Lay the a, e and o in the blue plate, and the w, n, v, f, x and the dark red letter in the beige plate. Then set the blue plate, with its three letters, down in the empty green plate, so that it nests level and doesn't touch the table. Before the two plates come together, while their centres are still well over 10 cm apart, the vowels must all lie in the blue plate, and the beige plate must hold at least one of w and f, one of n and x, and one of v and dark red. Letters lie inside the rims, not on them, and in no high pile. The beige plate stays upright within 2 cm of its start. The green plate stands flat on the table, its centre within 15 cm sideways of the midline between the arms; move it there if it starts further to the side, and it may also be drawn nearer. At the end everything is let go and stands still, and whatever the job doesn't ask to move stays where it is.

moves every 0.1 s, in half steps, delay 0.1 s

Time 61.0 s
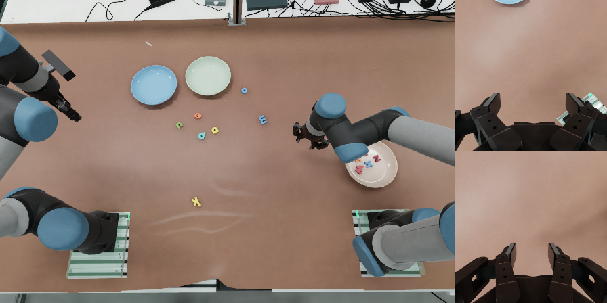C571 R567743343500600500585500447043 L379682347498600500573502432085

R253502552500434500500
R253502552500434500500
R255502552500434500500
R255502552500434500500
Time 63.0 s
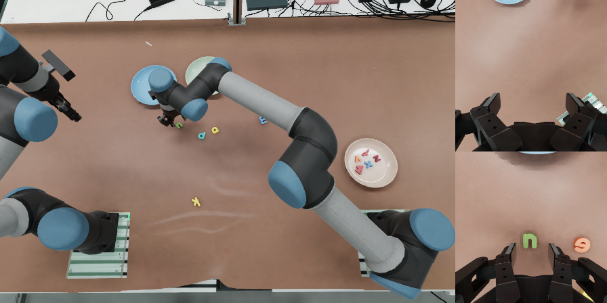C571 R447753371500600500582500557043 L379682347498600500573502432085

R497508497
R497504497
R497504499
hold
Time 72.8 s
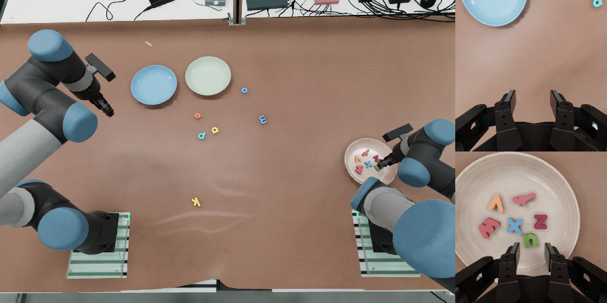C571 R645747324499600499593501536034 L401697356498600500573501432046

R484310563502614499540 L688640572
R480310577501618497537 L690640571
R476314589501620497524 L691640573
R478332588501608497512 L691638573
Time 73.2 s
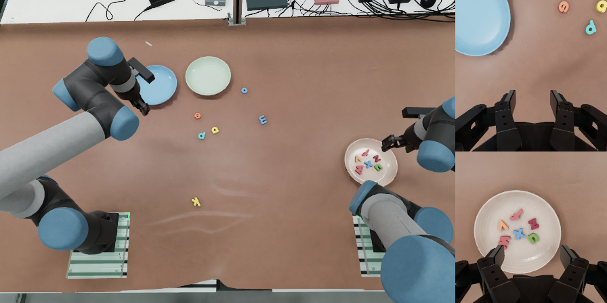C571 R643725331499600499599501490074 L424714365499600500573501432046

R478352584500598500511 L691638573
R483384567500574500500 L686640573499500498500
R487410553500552500500 L681642570
R491440535500532500500 L654636559
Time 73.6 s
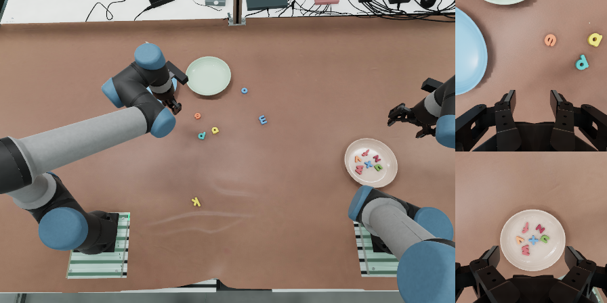C571 R641706342499600500585500448085 L449732375499600500573501432046

R495464521500518500500 L627630549
R496480512500508500500 L590608532
R498488505 L559588522
R499492503 L534560512
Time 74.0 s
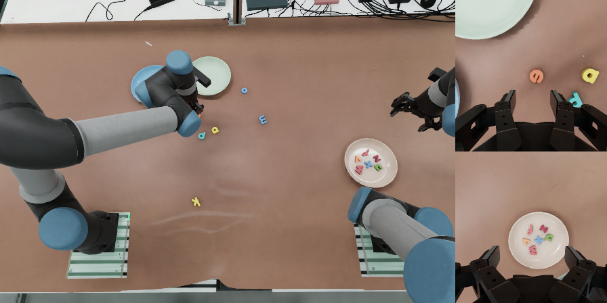C571 R640702344499600499582500442085 L462745381499600500573500432046

R499494503 L519538506
R498496501 L511522502
L507512502
L506506500
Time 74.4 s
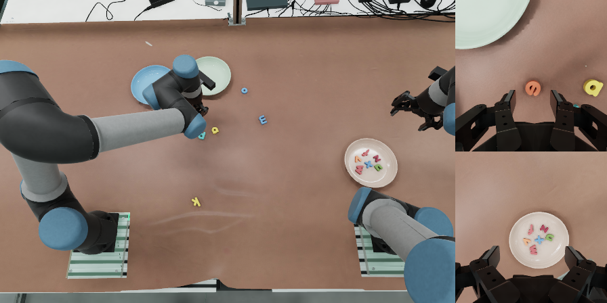C571 R640701344499600500581500442085 L465751382499600500573500432046

L504502501
hold
hold
hold
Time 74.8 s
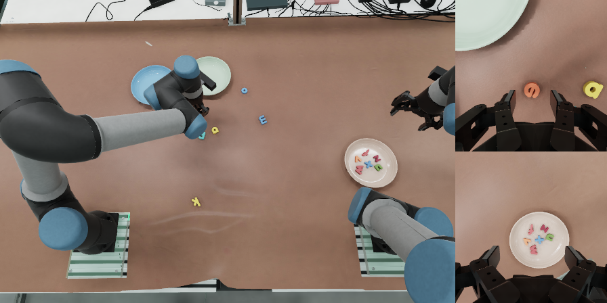C571 R640701344499600499581500442085 L465752382499600500573500432046

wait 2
L496510499
L493522498
L492532496
L490540497
L492542496
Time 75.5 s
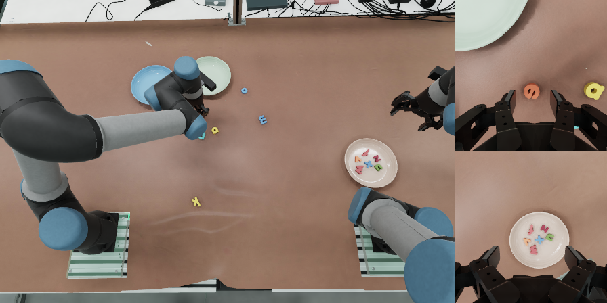C571 R640701344499600500581500442085 L465754382500600500573500432046

L493544498
L493534498
L494526500
L494518500
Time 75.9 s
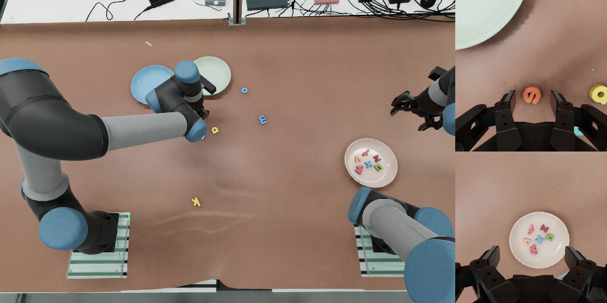C571 R640701344499600500581500442085 L465758381500600500573500432046

L494512500
L494508500
L494506500
L496502499500500500460
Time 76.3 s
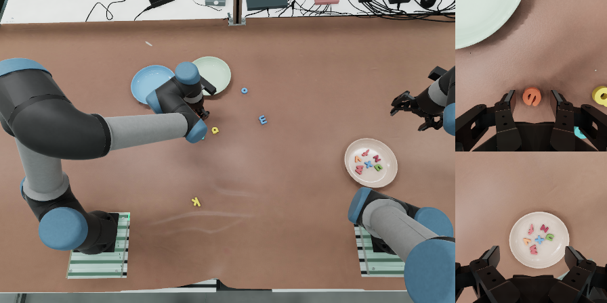C571 R640701344499600500581500442085 L465759382500600500573500432046

L496500499500500500460
L497498499500500500460
hold
L500498500500500500464
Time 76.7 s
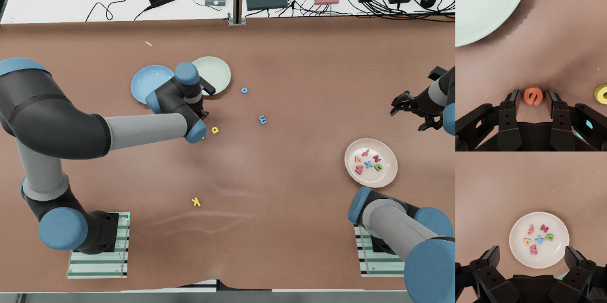C571 R640701344499600500581500442085 L464760381499600500573500432030

L503496501499500498476
L503496501501500497477
L503496501501500497477
L503496501
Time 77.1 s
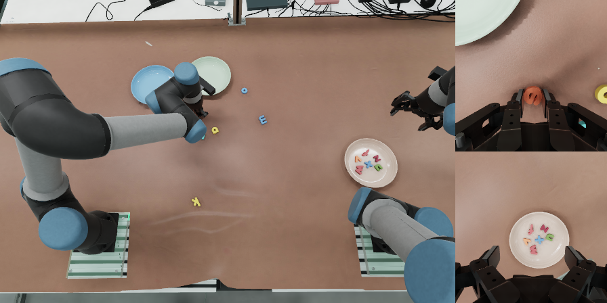C571 R640701344499600500581500442085 L464760381500600500573500432023

L503496501
hold
hold
hold
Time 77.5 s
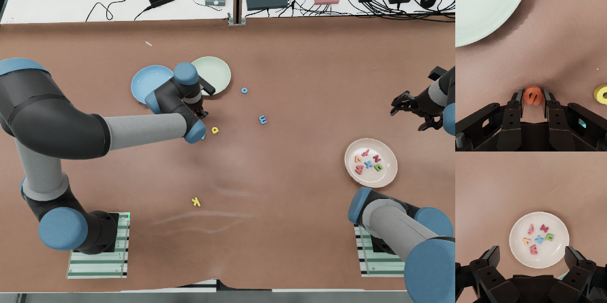C571 R640701344499600500581500442085 L464759382501600500573500432023

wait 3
L498484501
L496466501499498503490
L479430518499494503490
L462400537500492500490
L420400575500488500490
L384408606500484500490
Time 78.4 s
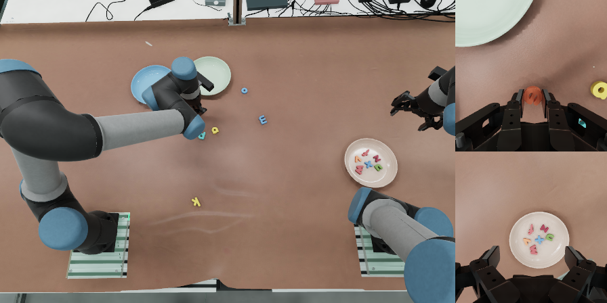C571 R640701344499600500581500442085 L462752383500600500574500433023

L356436633500482500490
L336460650500482500490
L327478660500482500490
L320494664500482500490
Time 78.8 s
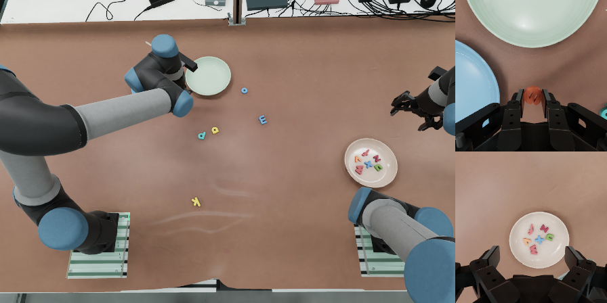C571 R640701344499600500581500442085 L447743398500600500579500439023

L328522656500482500490
L337548646500480500490
L371576615500482500490
L403596585498484501490
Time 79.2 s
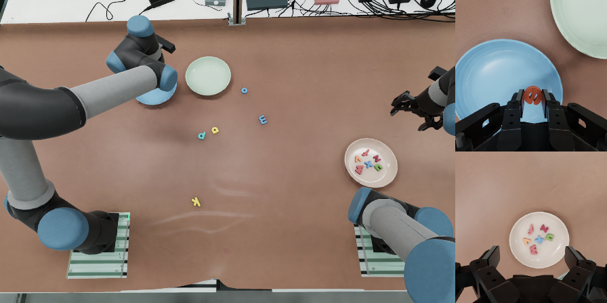C571 R640701344499600500581500442085 L426744417500600500583500445023

L438588553498488501490
L464576531498492501490
L481552517
L491534510
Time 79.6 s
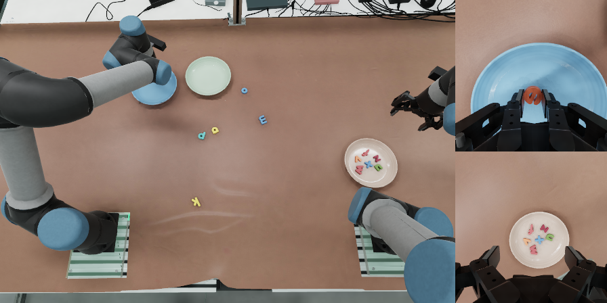C571 R640701344499600500581500442085 L417754424500600500586500449023

L496520506
L497514503
L499510503
L499508503
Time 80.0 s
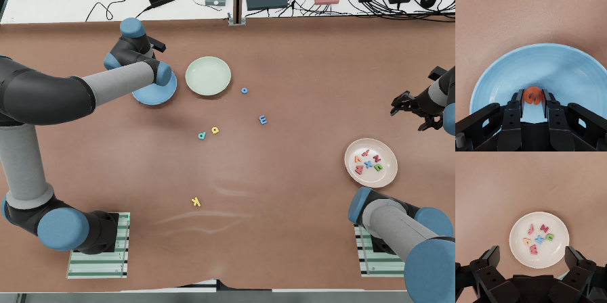C571 R640701344499600500581500442085 L417757425500600500587500450023

L500504500
hold
hold
hold
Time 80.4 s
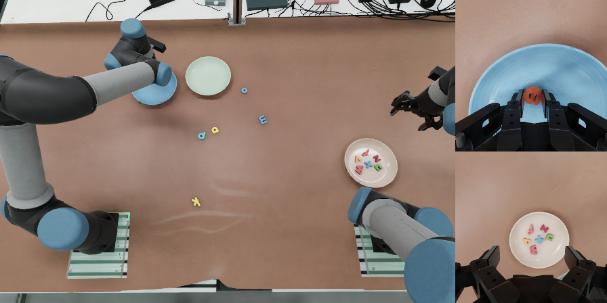C571 R640701344499600500581500442085 L416758425500600500587500450023

hold
L500496500500500500514
L500494500500500500513
L501478497500502500513
L505460496500506500513
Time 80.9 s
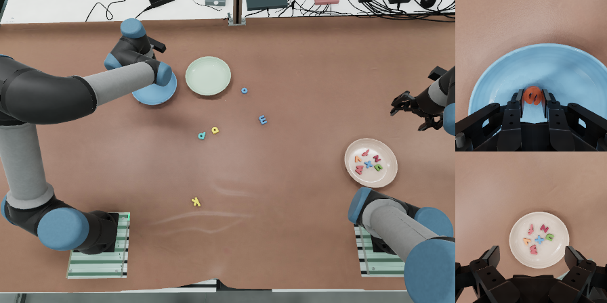C571 R640701344499600500581500442085 L416758425500600499587500450024

L529432475502512499512
L554410454502520499500
L596416416502528499510
L629430383500534500510
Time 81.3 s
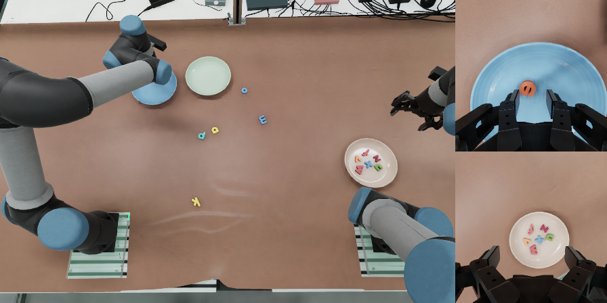C571 R640701344499600500581500442085 L419751423500600500585500447036

L654454359500538500510
L668472344500540500511
L676484337500542500500
L679490332500542500500
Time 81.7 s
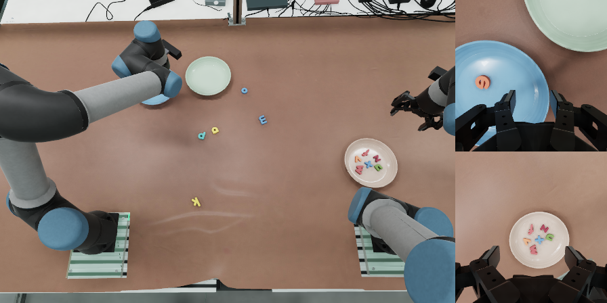C571 R640701344499600500581500442085 L439745405500600499575500433046

L680494331502542499500
L680494331502542499500
L677502334502542499500
L674508336500542500500
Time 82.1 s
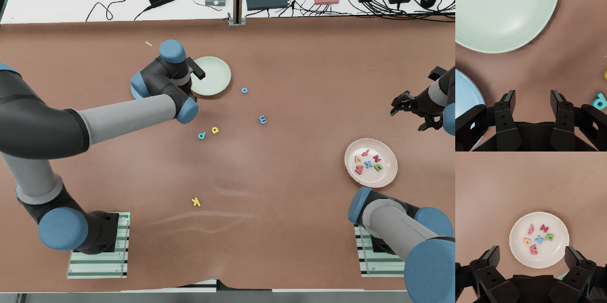C571 R640701344499600500581500442085 L461745386500600500562500422047

L650528359500538500500
L625546380500534500500
L587554415500526500500
L556556442500518500500
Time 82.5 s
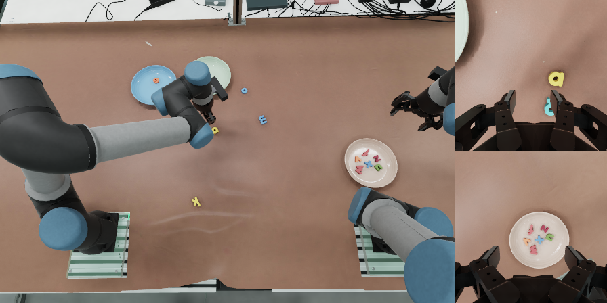C571 R640701344499600500581500442085 L477747371500600500551500414047

L532544465500512500500
L517530481500506500500
L507518489
L504512492
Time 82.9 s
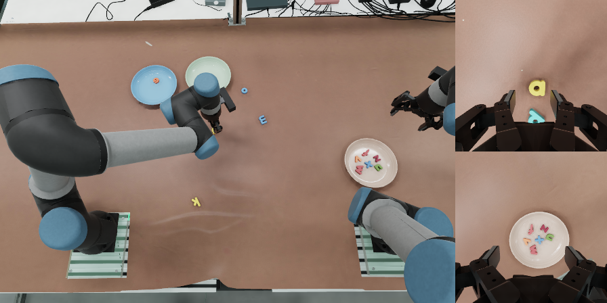C571 R640701344499600500581500442085 L482752366500600500546500411047

L501508496
L501506496
L499504496
hold
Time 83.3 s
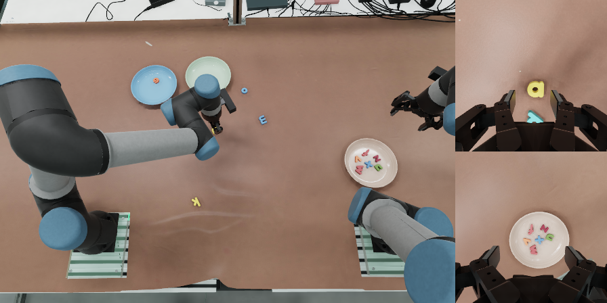C571 R640701344499600500581500442085 L482753366500600500546500411047

hold
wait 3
L504512499500502500500
L506526498500504500500
L506534498
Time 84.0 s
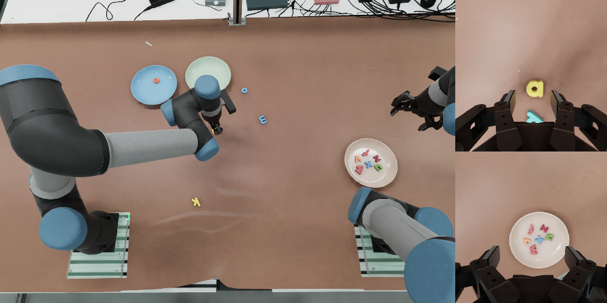C571 R640701344499600500581500442085 L482754365500600500545500411047

L506538498
L504532499
L502522499
L500514500
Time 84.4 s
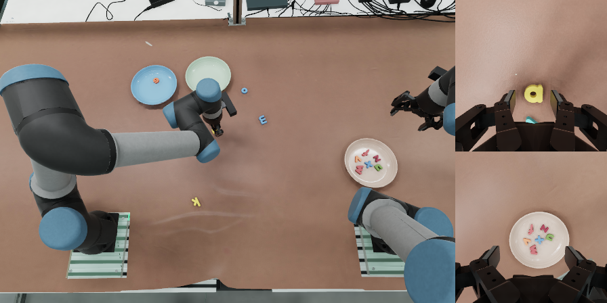C571 R640701344499600500581500442085 L483758365500600500544500410047

L500508500
L500504500
hold
L500500500500500500460
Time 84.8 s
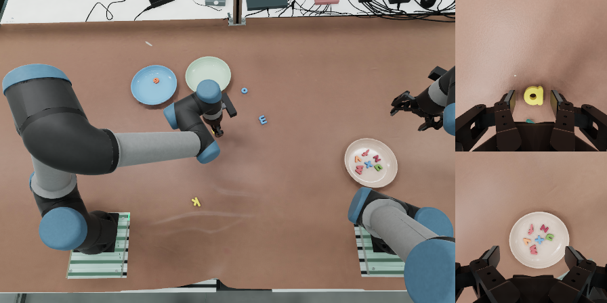C571 R640701344499600500581500442085 L483759365500600500544500410047

L500498500500500500460
L500496500500500500460
hold
L500498500500500500463
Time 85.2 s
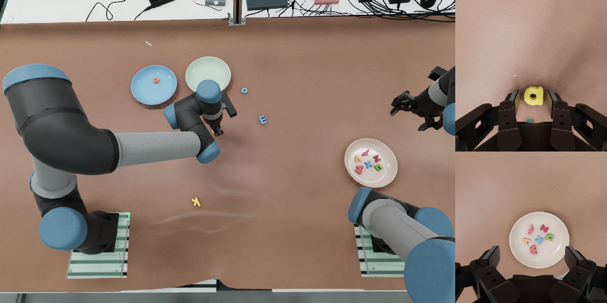C571 R640701344499600500581500442085 L483760365500600500544500410031

L500496500500500500476
L500496500500500500476
L500496500500500500476
hold
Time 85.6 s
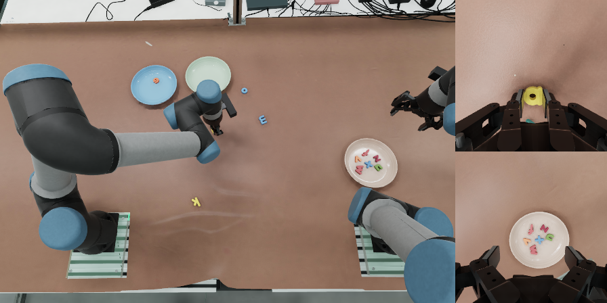C571 R640701344499600500581500442085 L483760365500600500544500410024

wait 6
L501484502
L499468503500498500490
L479434514500494500490
L461404526500490500490
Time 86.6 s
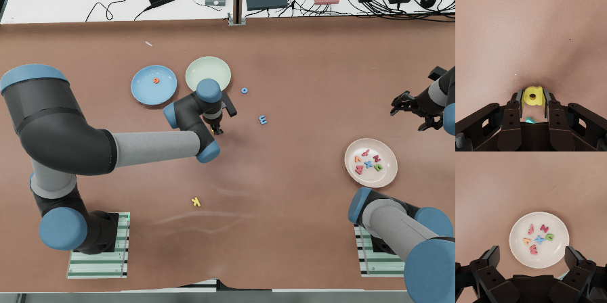C571 R640701344499600500581500442085 L483757365500600500544500410024

L417402554500486500490
L379410578500482500490
L346436598500480500490
L323460613500480500490
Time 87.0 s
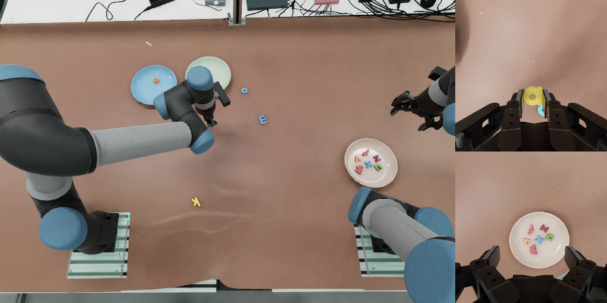C571 R640701344499600500581500442085 L475746370500600500548500412024

L311480619500480500490
L303492622500480500490
L301498622500478500490
L299502623500478500490
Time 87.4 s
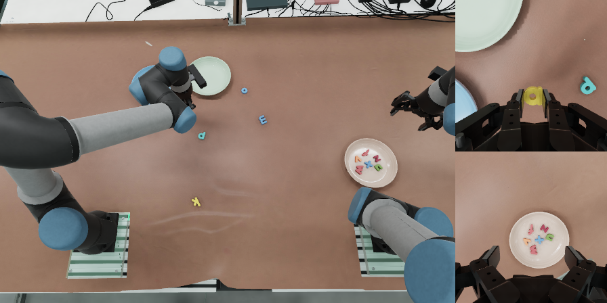C571 R640701344499600500581500442085 L454742385500600500555500417024

L299504623500478500490
L300508625498478501490
L310532617498478501490
L322554609498478501490
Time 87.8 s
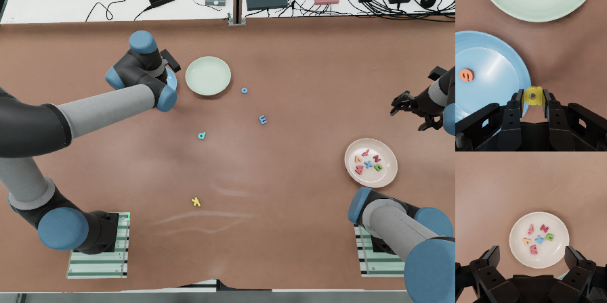C571 R640701344499600500581500442085 L428742402501600501563500422024

L360578585498482501490
L397596562498484501490
L433588538498488501490
L459574521498490501490
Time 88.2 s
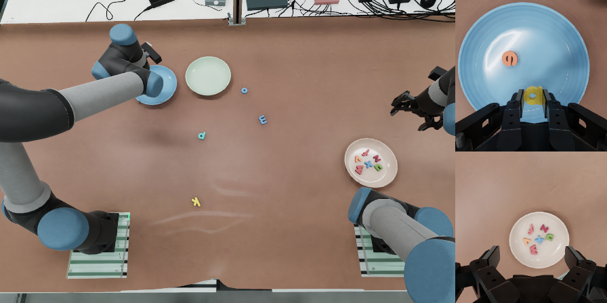C571 R640701344499600500581500442085 L413749411501600500568500427024

L476552510498494501490
L487534505
L492522501
L494516500
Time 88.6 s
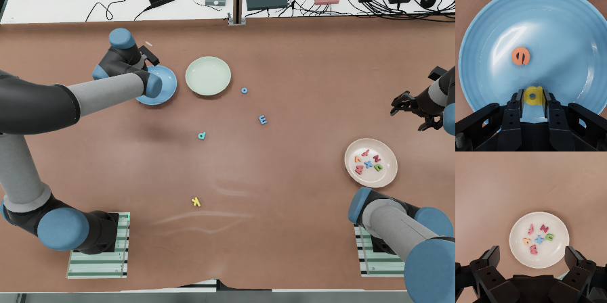C571 R640701344499600500581500442085 L410755413501600500570500429024

L496512499
L496510499
L496506499
hold
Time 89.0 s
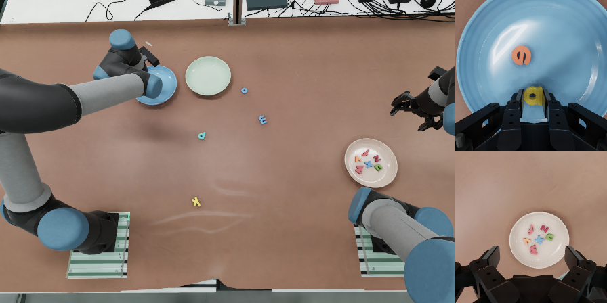C571 R640701344499600500581500442085 L409757413500600500570499429024

hold
hold
hold
hold
L502496499500500500514
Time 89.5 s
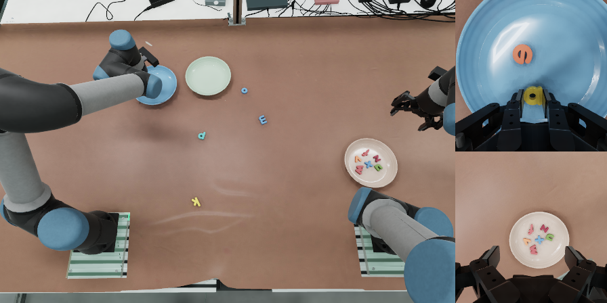C571 R640701344499600500581500442085 L409757413500600499571499429024

L502494499500500500513
L504478499502500499513
L506462500502500499513
L534434501502502499513
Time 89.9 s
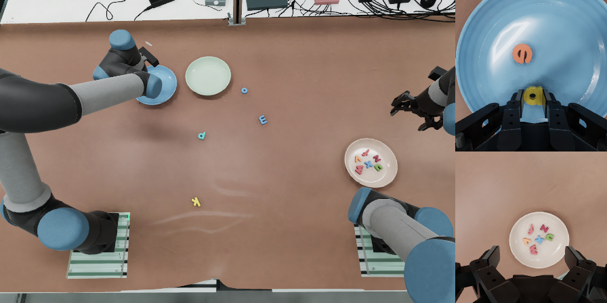C571 R640701344499600500581500442085 L409756413500600499571499429037

L561412500
L612416499500504500509
L654426499500504500509
L688448498500504500509
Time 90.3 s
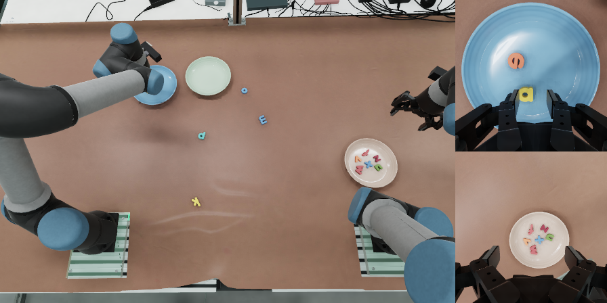C571 R640701344499600500581500442085 L417748413500600499570499429037

L709466497502504499509
L719482496502504499500
L725492496500506500500
L727498495
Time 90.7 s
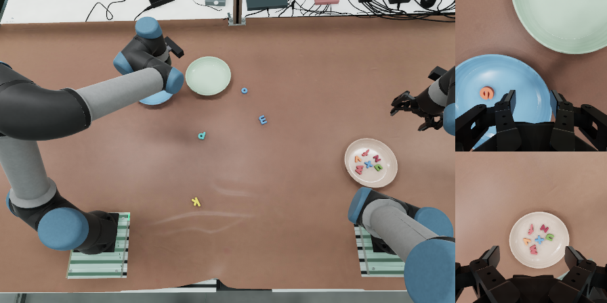C571 R640701344499600500581500442085 L439744413500600500569499428046

L727500495
L726500493501506502500
L726502493
L726502493
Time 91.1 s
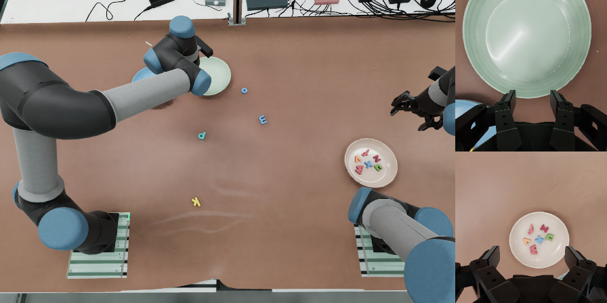C571 R640701344499600500581500442085 L466743413500600500568500427046

L726502493500506500500
L722510492
L717518492
L686538492
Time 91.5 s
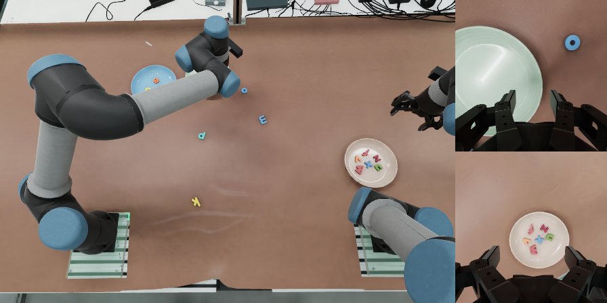C571 R640701344499600500581500442085 L492743413500600500566500425046

L656556492500504500500
L610560493
L572560494
L541544496
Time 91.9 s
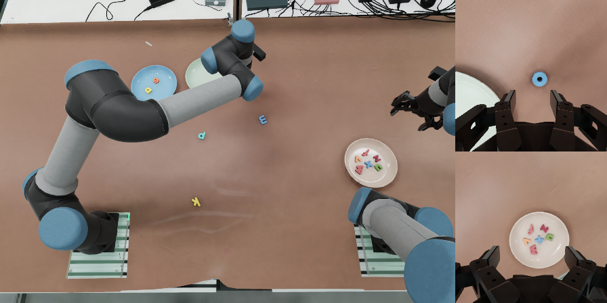C571 R640701344499600500581500442085 L513749412500600500565500424046

L522530497
L512518498
L508510497
L505506496
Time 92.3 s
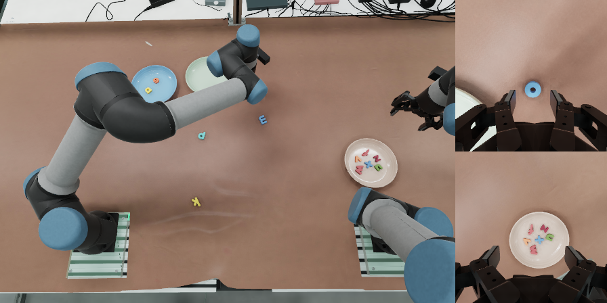C571 R640701344499600500581500442085 L515753412500600500565500424046

L505504496
L505504496
L503504497
hold
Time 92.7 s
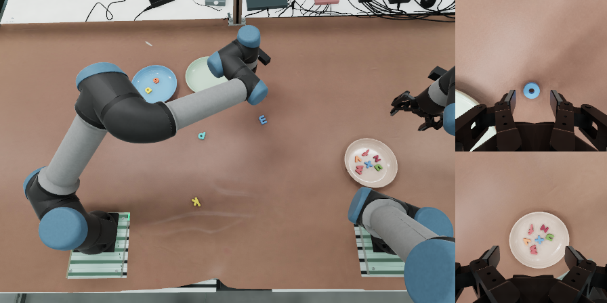C571 R640701344499600500581500442085 L516753412500600500565500424046

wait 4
L494514502
L491530503500502500500
L491538503
L491540503
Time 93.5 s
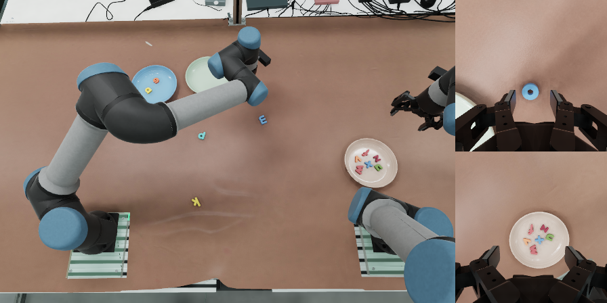C571 R640701344499600500581500442085 L516755412500600500565500424046

L492532503
L492522503
L495514504
L495508504
